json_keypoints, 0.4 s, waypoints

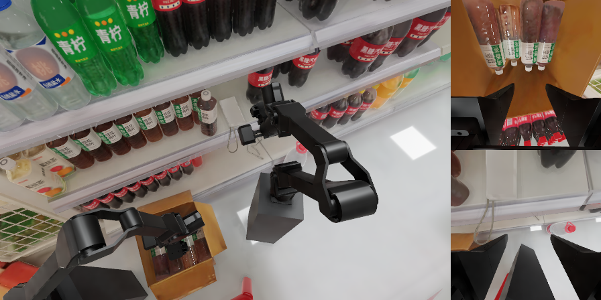R 210 -391 431, 41 -6 -91, -14 -99 0, 74. L 97 37 198, 32 15 -94, 8 98 18, 54. Camera -142 -92 1083, 46 -21 -86, -42 -91 -1
{"right": {"points": [160.8, -384.6, 540.3, 216.7, -344.8, 431.3, 203.8, -438.0, 431.2]}, "left": {"points": [59.3, 19.3, 310.7, 100.2, 73.5, 205.1, 94.2, 1.1, 191.4]}}

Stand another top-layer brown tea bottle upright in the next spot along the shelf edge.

{"right": {"points": [160.6, -384.7, 540.2, 216.6, -345.0, 431.1, 203.7, -438.0, 431.1]}, "left": {"points": [105.7, 38.5, 184.7, 145.8, 93.3, 79.0, 141.5, 20.8, 65.7]}}
